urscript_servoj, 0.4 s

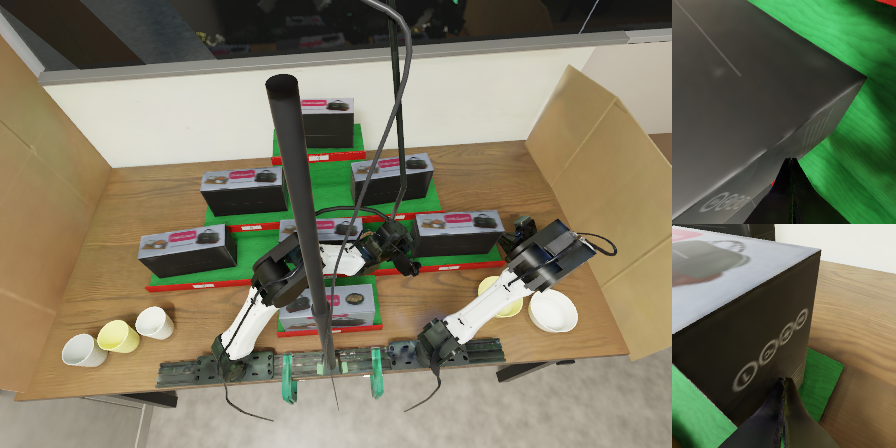R joints -63 133 88 -63 -69 -108, 312 -517 79, 78 52 -34, 54 -84 -2, 0. L joints -60 128 81 18 -5 109, 324 -256 77, 52 -69 -51, 2 60 -80, 0. Camera -188 -26 972, 54 -1 -84, -6 -100 -3
servoj([-1.0948, 2.3130, 1.5435, -1.0953, -1.2064, -1.8798]) # right
rq_move(255) # right
servoj([-1.0411, 2.2390, 1.4066, 0.3196, -0.0834, 1.9019]) # left
rq_move(255) # left

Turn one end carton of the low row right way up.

servoj([-1.0786, 2.3057, 1.5179, -1.0987, -1.2011, -1.8792]) # right
servoj([-1.0589, 2.2162, 1.3983, 0.3443, -0.0266, 1.9006]) # left
